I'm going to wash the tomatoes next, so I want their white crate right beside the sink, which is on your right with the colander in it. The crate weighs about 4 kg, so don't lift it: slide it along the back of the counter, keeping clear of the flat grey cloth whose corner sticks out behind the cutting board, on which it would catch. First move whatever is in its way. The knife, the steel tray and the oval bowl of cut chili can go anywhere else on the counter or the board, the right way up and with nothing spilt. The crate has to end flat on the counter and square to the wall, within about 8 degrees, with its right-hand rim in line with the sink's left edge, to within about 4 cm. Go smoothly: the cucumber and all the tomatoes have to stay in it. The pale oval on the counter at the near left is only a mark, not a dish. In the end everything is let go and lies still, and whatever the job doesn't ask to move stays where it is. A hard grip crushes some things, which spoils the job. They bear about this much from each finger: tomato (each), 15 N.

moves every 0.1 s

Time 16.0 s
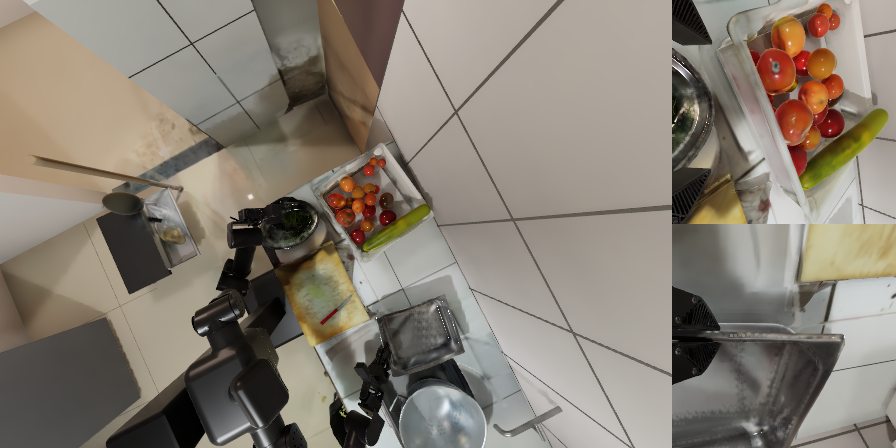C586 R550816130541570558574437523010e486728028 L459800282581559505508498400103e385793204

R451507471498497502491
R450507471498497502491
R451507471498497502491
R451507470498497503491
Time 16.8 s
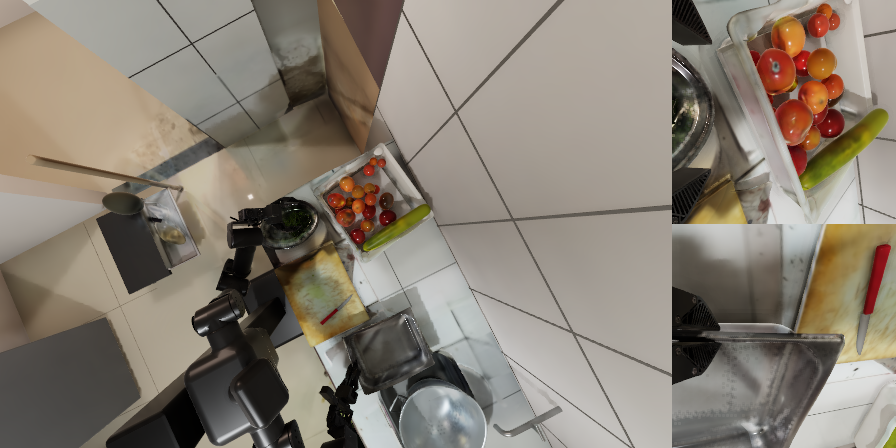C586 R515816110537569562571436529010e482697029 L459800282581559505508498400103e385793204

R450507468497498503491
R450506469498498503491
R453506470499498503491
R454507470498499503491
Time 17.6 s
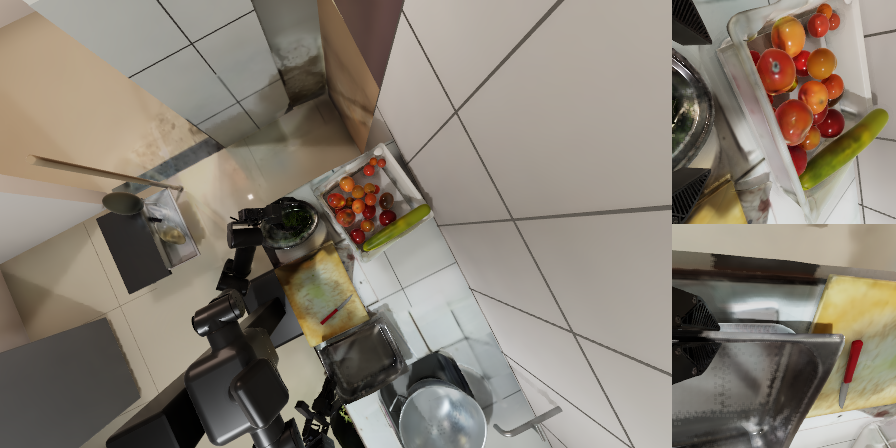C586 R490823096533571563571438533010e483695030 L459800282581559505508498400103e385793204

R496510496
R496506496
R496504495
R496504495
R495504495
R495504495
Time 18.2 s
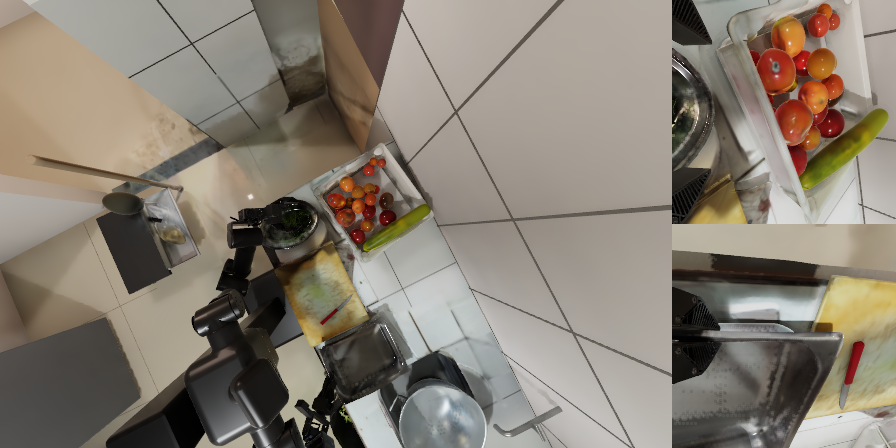C586 R490824096533570563571437533010e483697029 L459800282581559505508498400103e385793204

R496504495
R497503496
R498502498
R498501499
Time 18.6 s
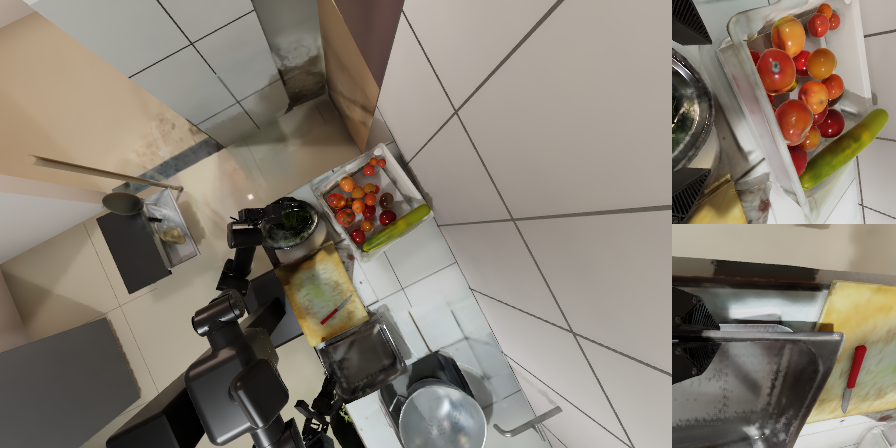C586 R489825095532571562571439533010e483697029 L459800282581559505508498400103e385793204

hold
hold
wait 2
R500500500500499500533
R500501500500499500533
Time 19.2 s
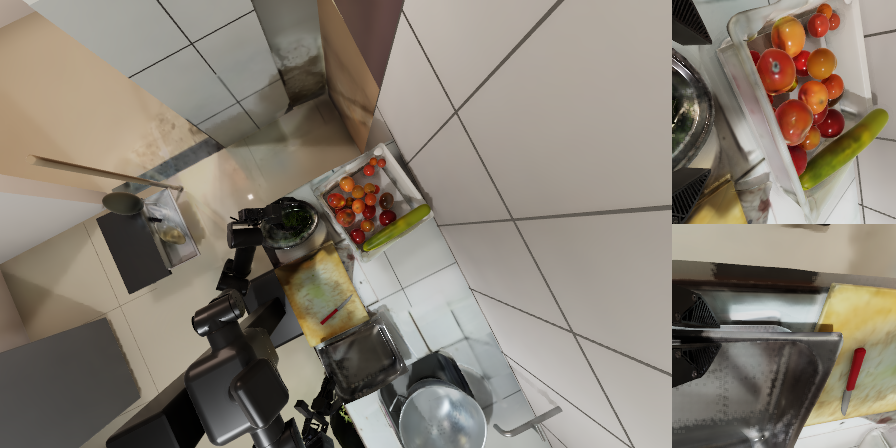C586 R489825095532572562572439534023e483697029 L459800282581559505508498400103e385793204

R501501500500500499527
R502501501500500499511
R497493495
R494487489
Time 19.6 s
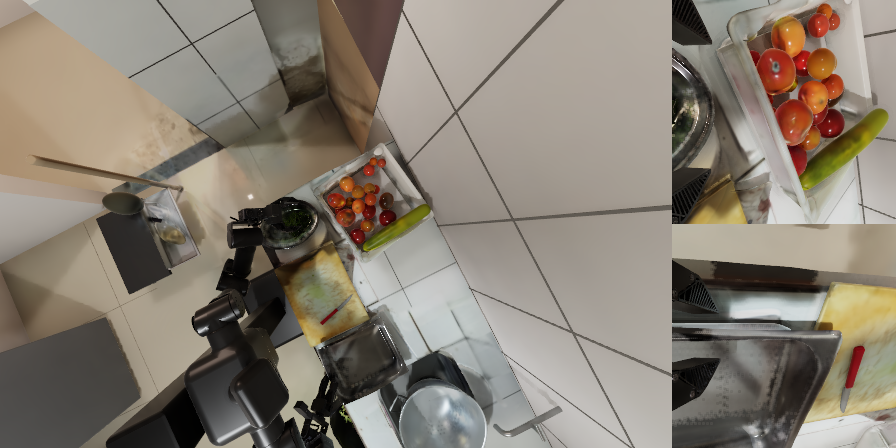C586 R489824095532571562571438533041e483697029 L459800282581559505508498400103e385793204

R492482482
R491479480
R490477480
R490476480
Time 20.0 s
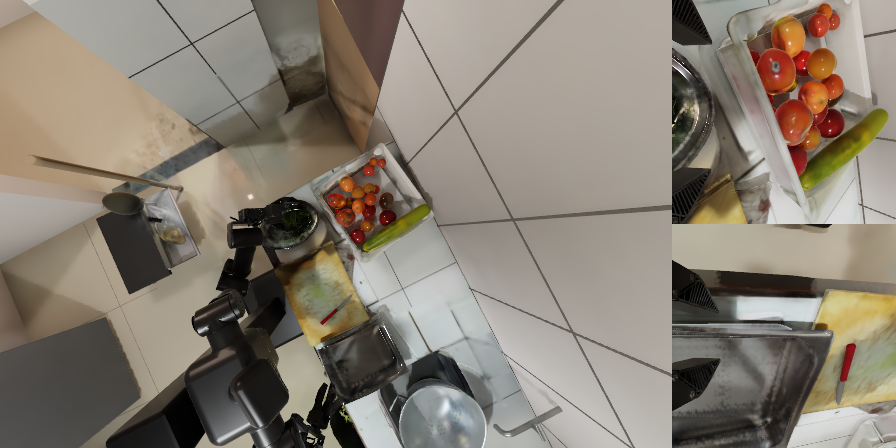C586 R485814087532571563571438533042e484685035 L459800282581559505508498400103e385793204

R494477486
R497479492
R499488498
R500496499
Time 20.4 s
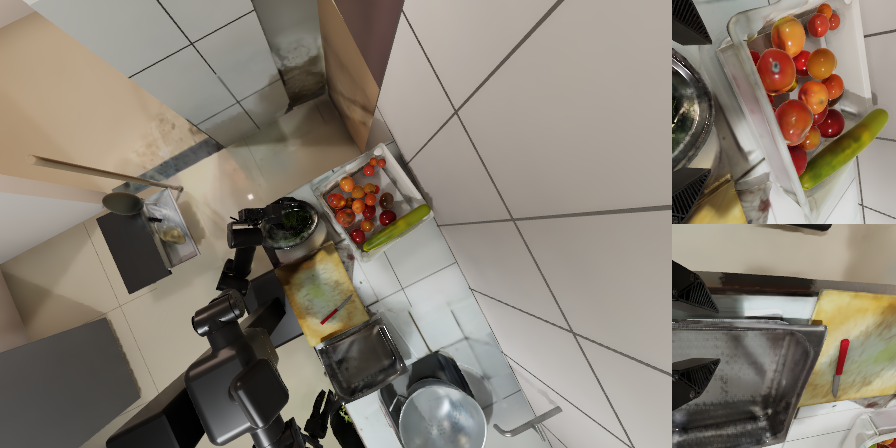C586 R483807084532572562571439534042e483678040 L459800282581559505508498400103e385793204

hold
hold
hold
L507498509500497500460
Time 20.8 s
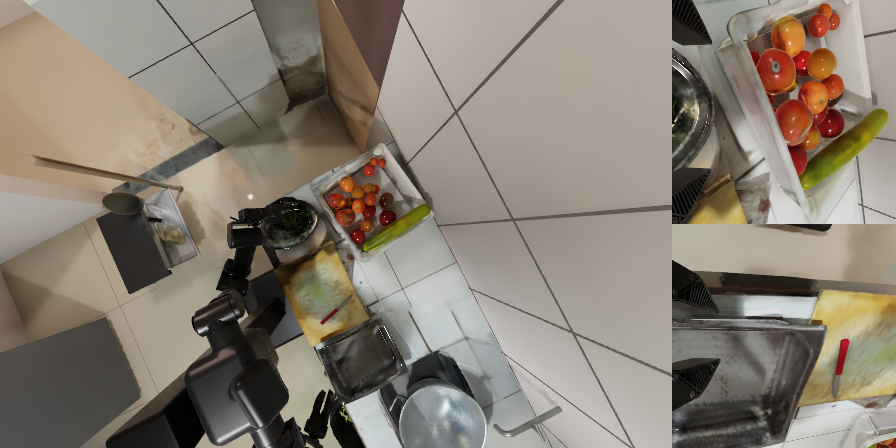C586 R483807084532572562571439534042e483678040 L459800283581559506509497400101e385793205

L514496518500494501460
L527491531501490501460e510495529
L536488542501486500461e518493537
L540488545501486501476
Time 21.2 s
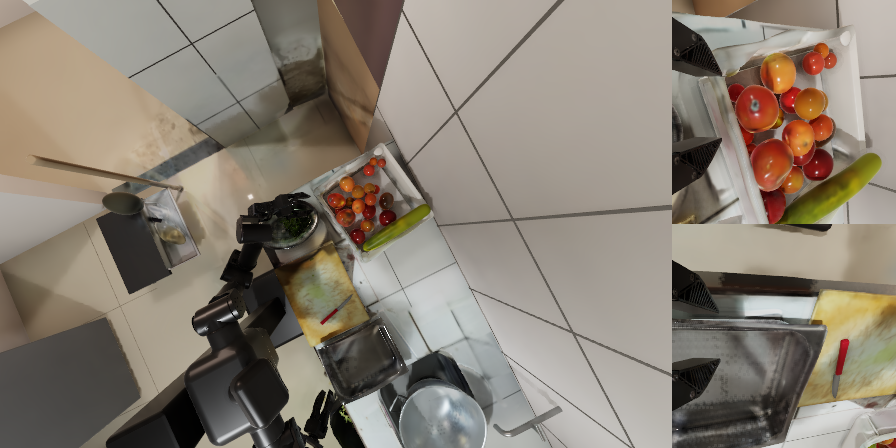C586 R483807084532572562571439534042e483678040 L469799297577560520527498404053e392791215

L542489546501486501486
L544490547501487500495
L544492547501487500500
L543495546500486500500
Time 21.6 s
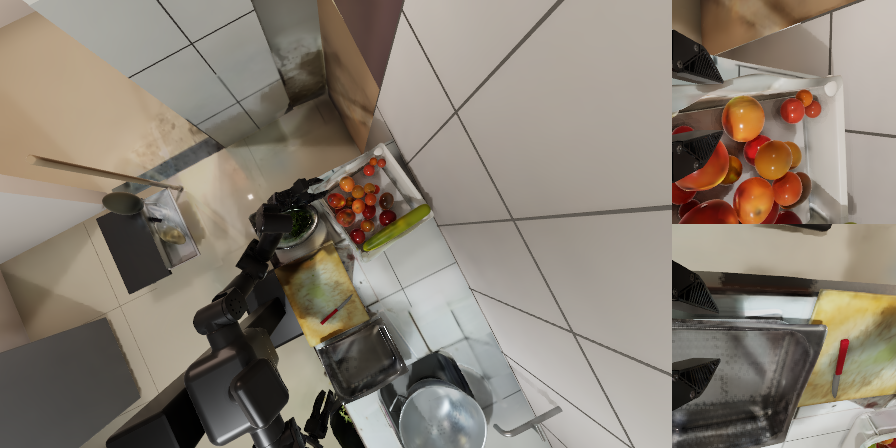C586 R483807084532572562571439534042e483678040 L484798316569562537547500412044e409786225

L543497545500487499500
L535498532500491499500e534481515
L526498521500495499500e521485512
L511498512
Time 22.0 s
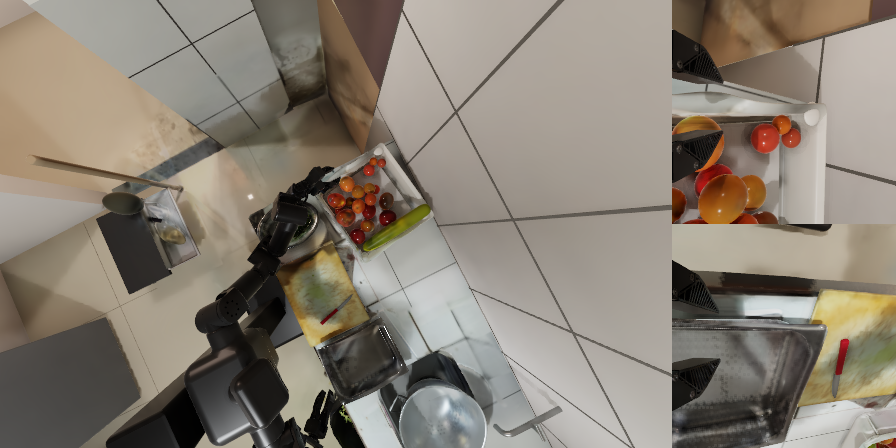C586 R483807084532572562571439534042e483678040 L496798328565562545557500418044e422780230

L505498504
L501498501
hold
hold
L500506500
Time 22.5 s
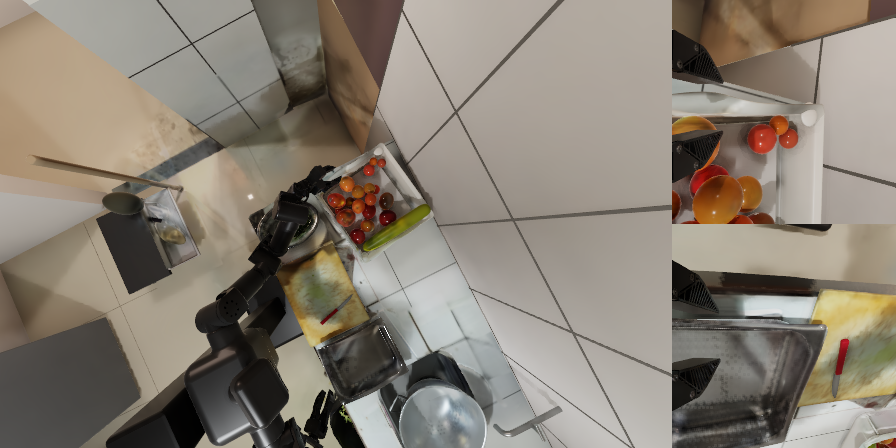C586 R483807084532572562571439534042e483678040 L497798329565561545557500418044e423779230

L500512500
L499521499
L498525499
L498526499e490506497
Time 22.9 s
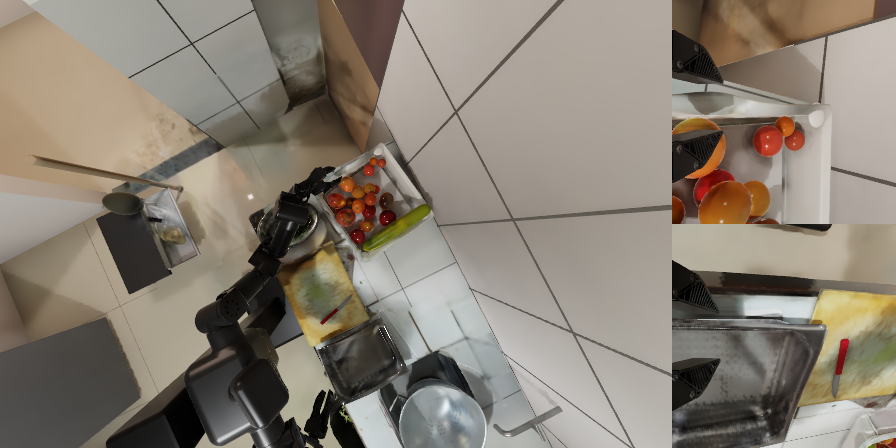C586 R483807084532572562571439534042e483678040 L497804329565561545557500418044e423781228

L498526498e489506498
L499518496
L503511491
L510505488
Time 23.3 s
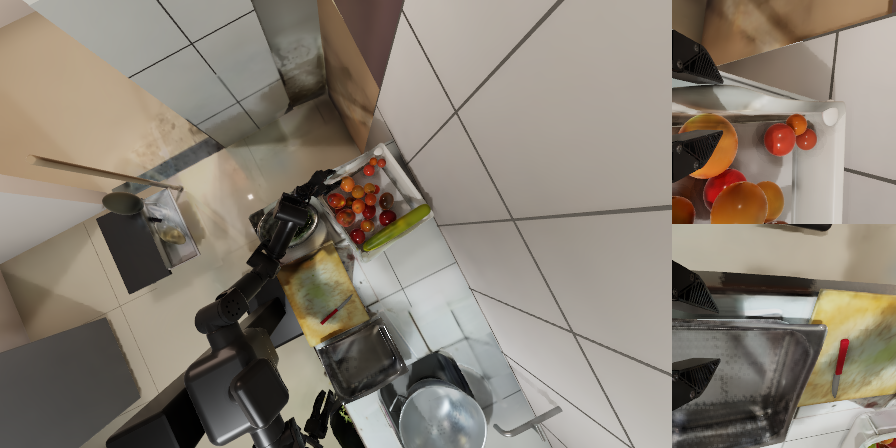C586 R483807084532572562571439534042e483678040 L497810328564561546558500418044e420782227

L515502487500502500500
L523502486499504500500e499498504
L533502483498506499500e501496507
L539501479498509499500
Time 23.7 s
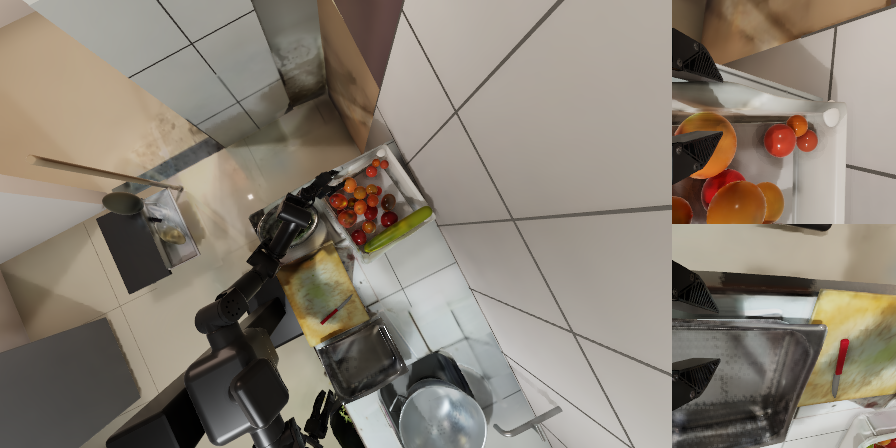C586 R483807084532572562571439534042e483678040 L502811326564562545557502418046e421782228

L540500478498508499500
L539500477499508498500
L539500476499508498500
L538500471498507498500e506497500
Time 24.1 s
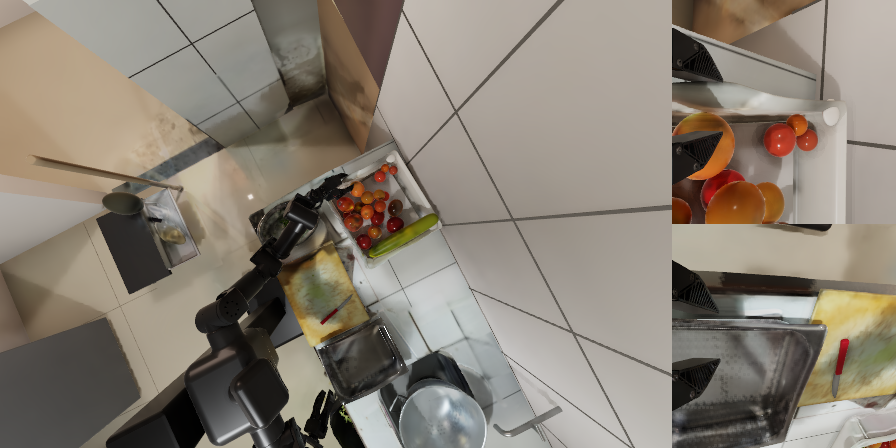C586 R483807084532572562571439534042e483678040 L513810322566562542552502414046e425780228

L539500466498507498500e506499498
L535501461498507499500
L531501459498505499500
L530501454498504498500
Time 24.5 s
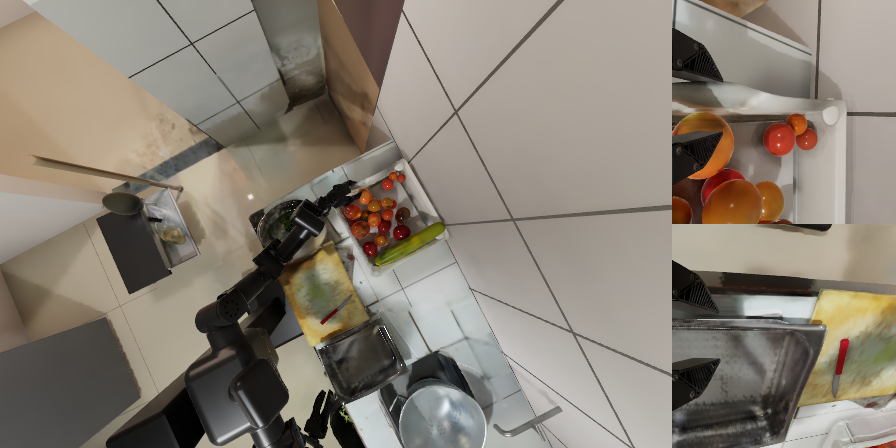C586 R483807084532572562571439534042e483678040 L521810312567562540549503413046e427780225

L531501451498504498500
L531502449497505498500e502506485
L530503448497505499500e500506488
L528503450498505499500
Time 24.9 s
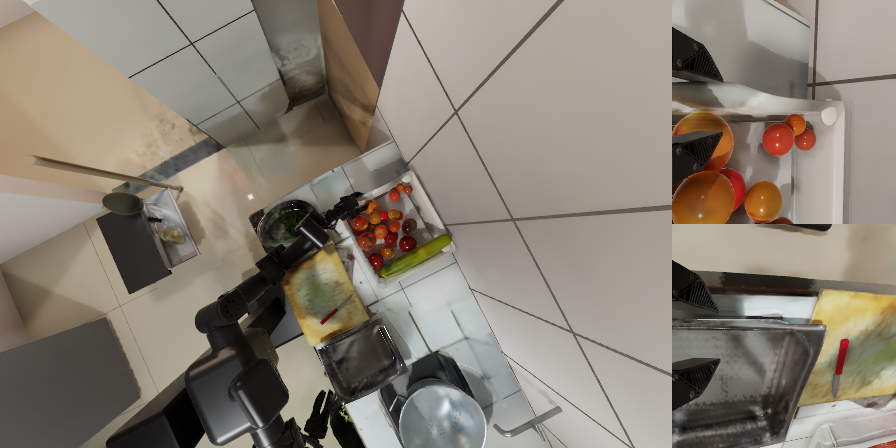C586 R483807084532572562571439534042e483678040 L529810300568562539549502413046e428782220

L527503451498504499500
L527504449497504499500
L529503447497505499500e503503486
L529503446497505499500e501503489
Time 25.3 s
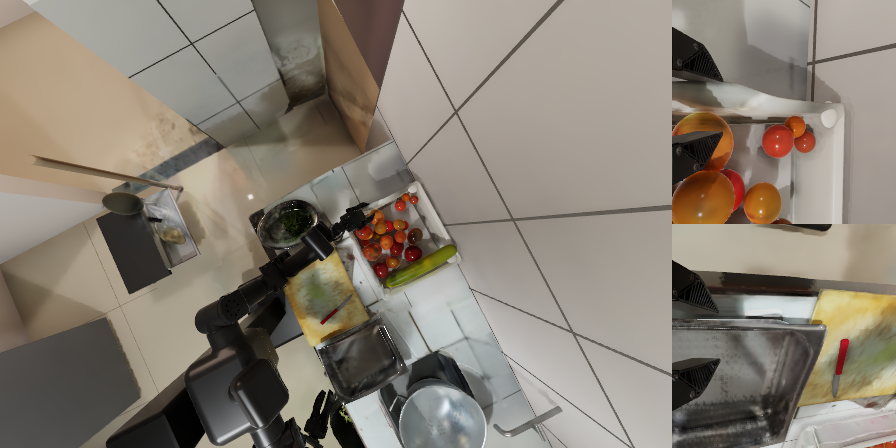C586 R483807084532572562571439534042e483678040 L536809286568561540549503413046e430784213

L528504447497506499500
L526504449497505499500
L526503448497504499500
L527502446497505499500
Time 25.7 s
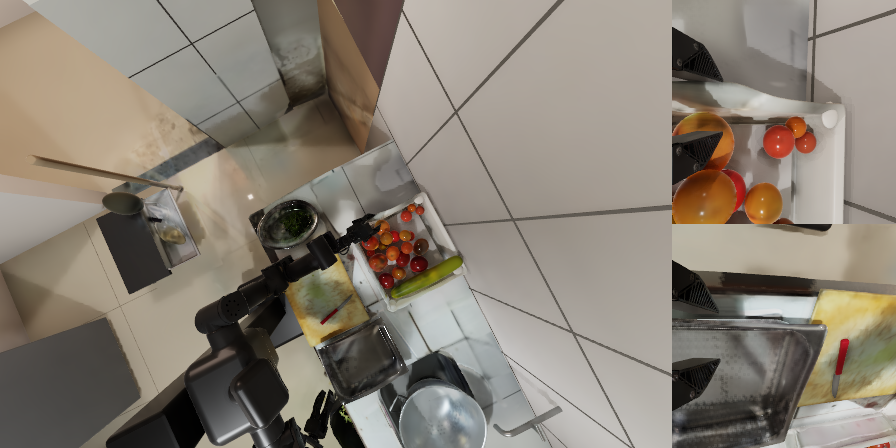C586 R483807084532572562571439534042e483678040 L543810273568561540549503413046e431784210

L527503445497506499500
L527502446497505499500
L526502448497505499500
L525501449498505499500
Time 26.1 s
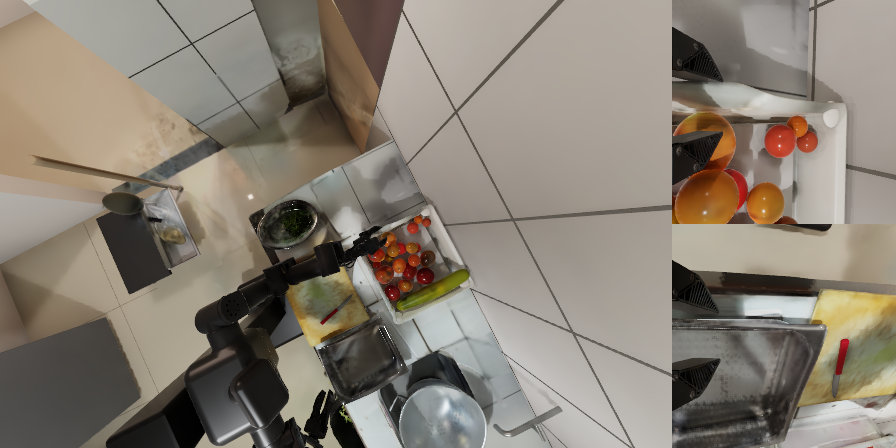C586 R483807084532572562571439534042e483678040 L550810259568562540548503412046e432784209

L525501448498505499500
L526501447497505499500
L526500447497505499500
L525500448497505499500
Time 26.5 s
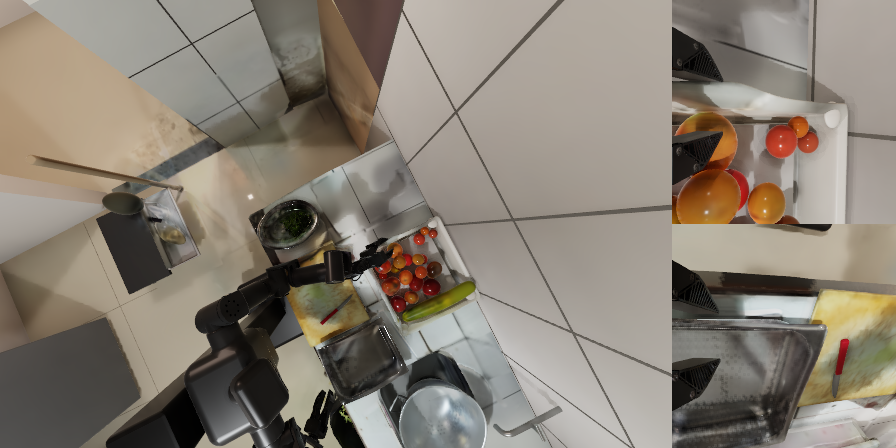C586 R483807084532572562571439534042e483678040 L557811246569562539548502412046e435783208

L524500449498505499500
L523500449498505499500
L523500448498505499500
L523499448497504499500
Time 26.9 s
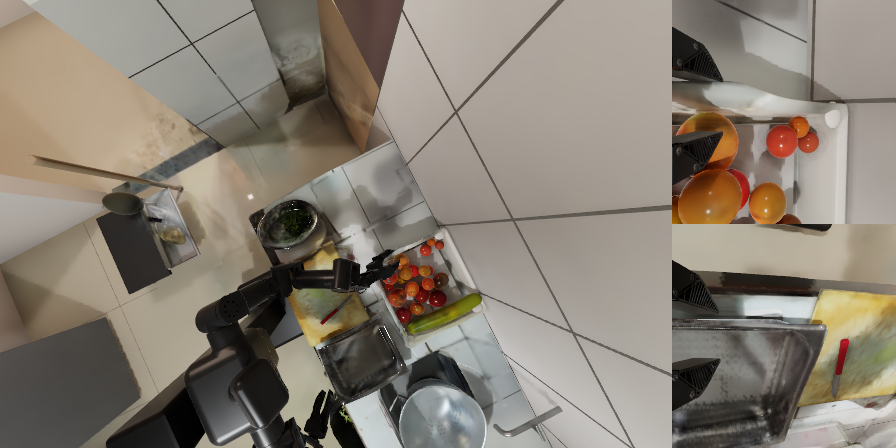C586 R483807084532572562571439534042e483678040 L564811232569561538547502412046e439780208

L523499449498504499500
L522499450498505500500
L522498450498505500500
L521496454499504499500
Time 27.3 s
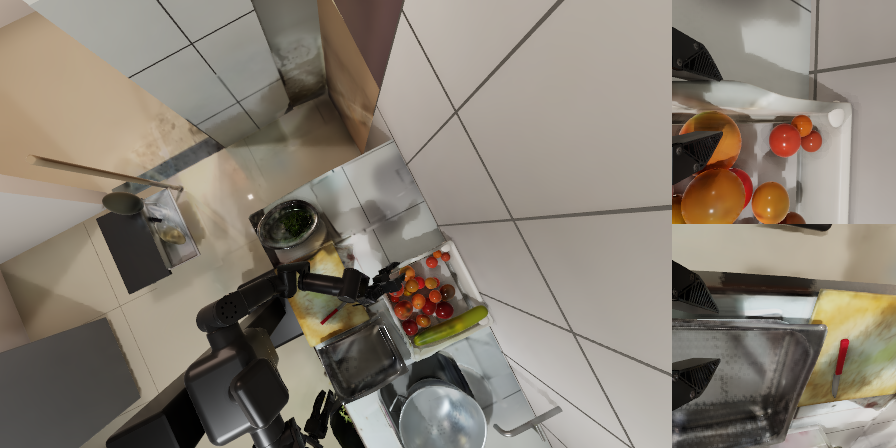C586 R483807084532572562571439534042e483678040 L571812218569562537546501411046e444775209

L520495457499504499500
L515496465499504499500
L512495472499503499500
L508496481
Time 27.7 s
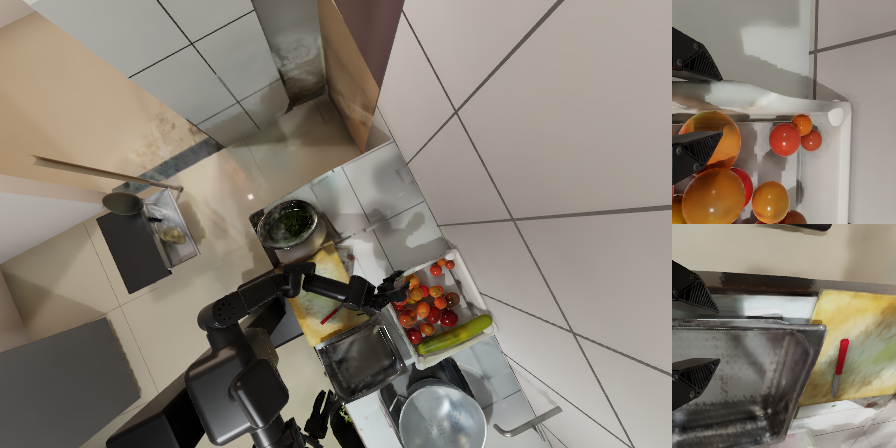C586 R483807084532572562571439534042e483678040 L575812210569562536546501411046e449771210

L505496485499503499500
L504496487499503499500
L504496487499503499500
L504495487499503499500
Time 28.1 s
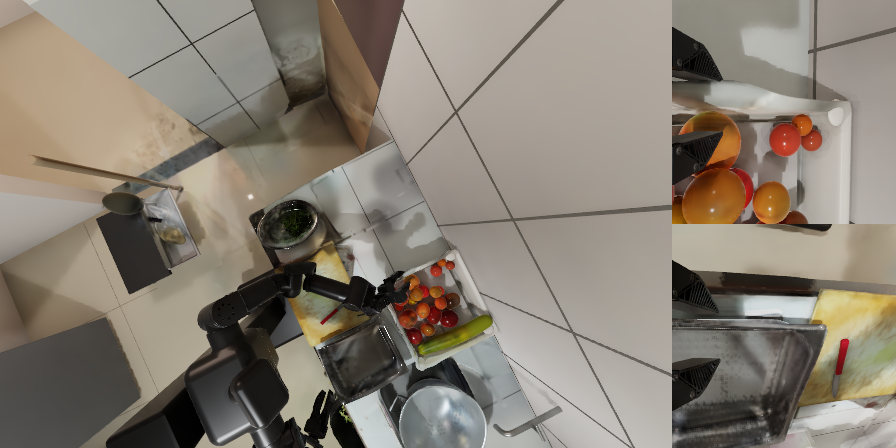C586 R483807084532572562571439534042e483678040 L575812209569562537545502411046e450770210

L504495487498503499500
L504495487498503498500
L504495488498502498500
L504496488498502498500
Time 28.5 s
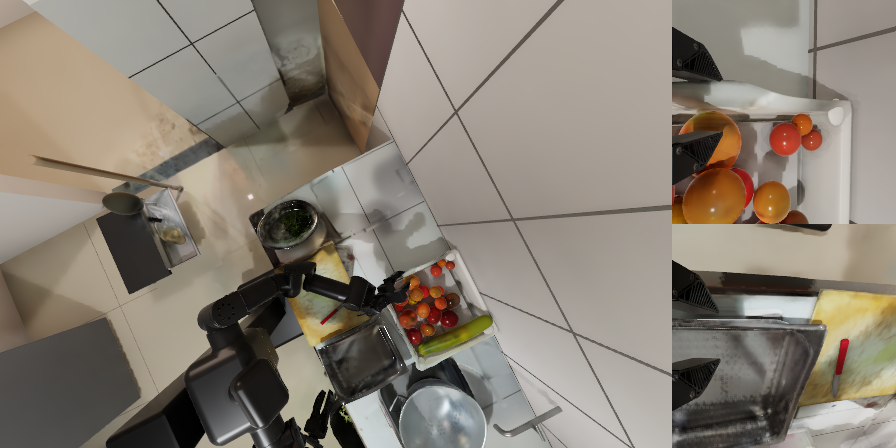C586 R483807084532572562571439534042e483678040 L575812209569562536545502411046e450770210

L504496488498502499500
L504496488499502499500
L501496495499503499500
L498495502498503499500
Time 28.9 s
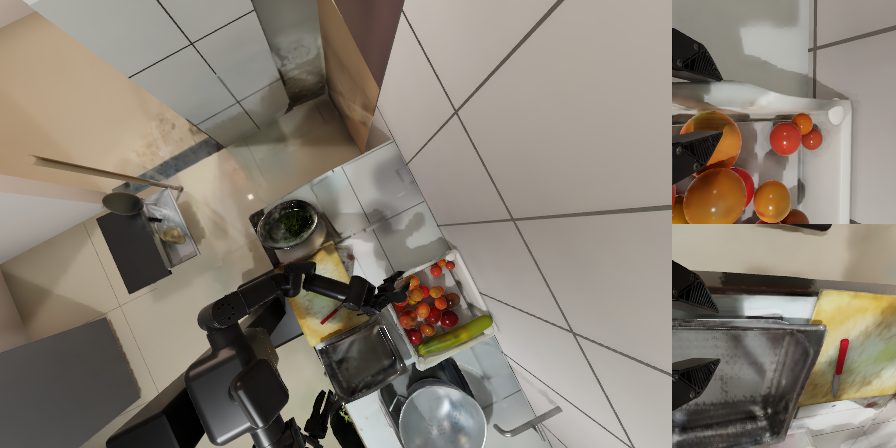C586 R483807084532572562571439534042e483678040 L575811209570562535544501410045e449770211

L495485504
L492477507
L487469506e495495522
L483465502e495494524
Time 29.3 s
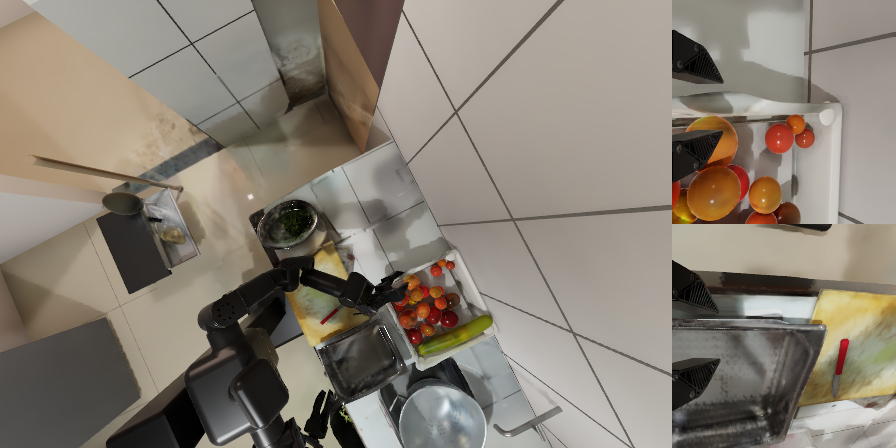C586 R483807084532572562571439534042e483678040 L570802210570563533543499410044e447770217

L476463504
L467467503
L470479504
L477487504
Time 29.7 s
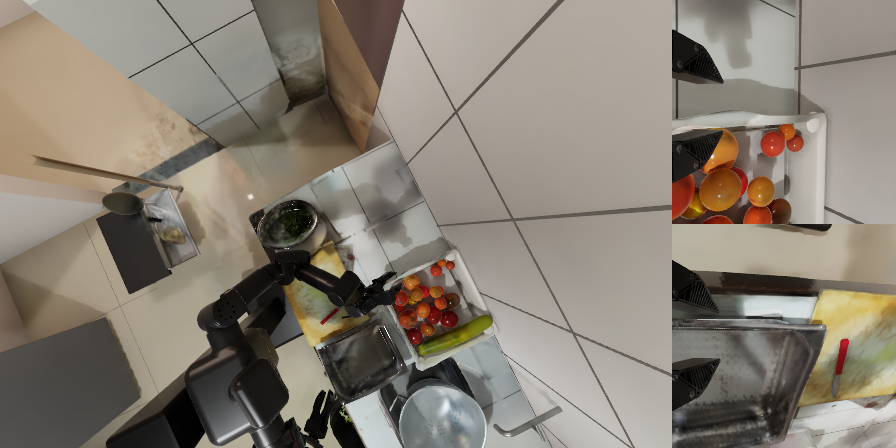C586 R483807084532572562571439534042e483678040 L559790211571562533543500410044e442771223

L488495502e492501510
L496499502e497498507
hold
hold
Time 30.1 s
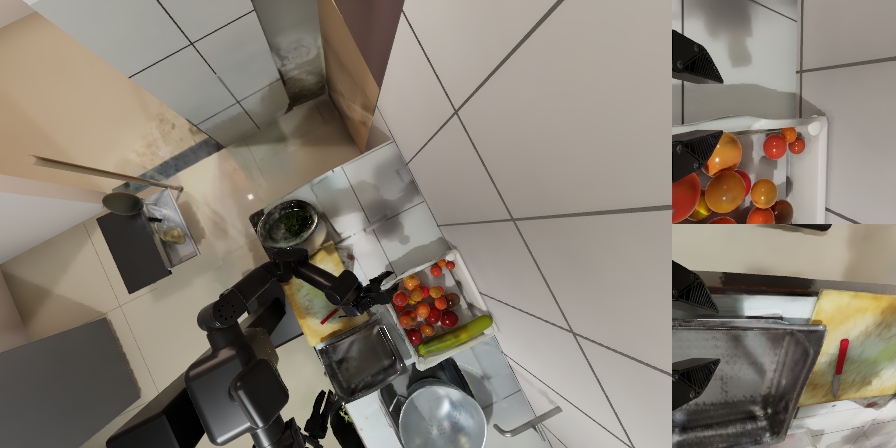C586 R483807084532572562571439534042e483678040 L557789212571562533543500410044e441772225

hold
hold
hold
hold
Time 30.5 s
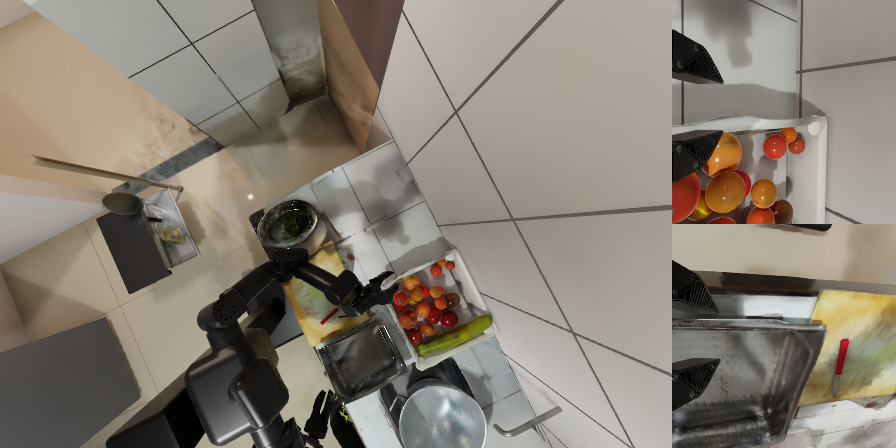C586 R483807084532572562571439534042e483678040 L557789212571562533543500410044e441772225

hold
hold
hold
hold
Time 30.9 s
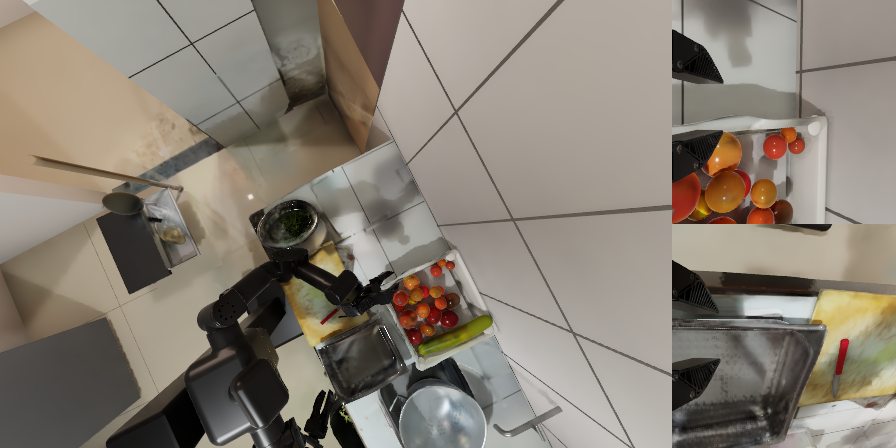C586 R483807084532572562571439534042e483678040 L557789212571562533543500410044e441772225

hold
hold
hold
hold
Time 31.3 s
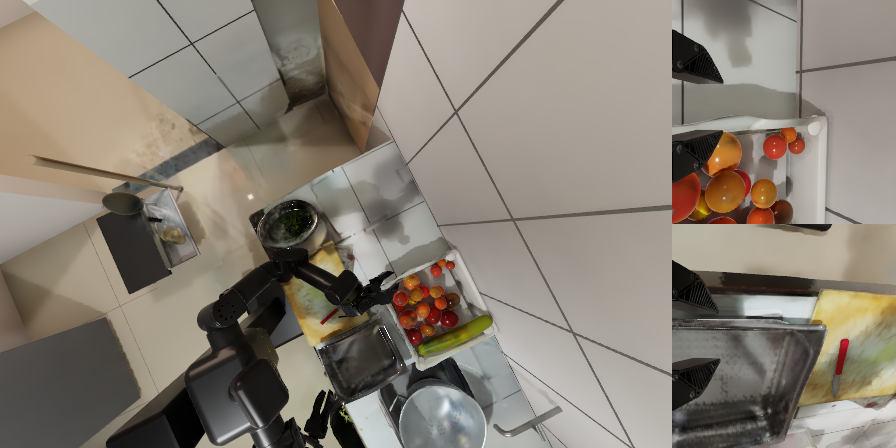C586 R483807084532572562571439534042e483678040 L557789212571562533543500410044e441772225

done
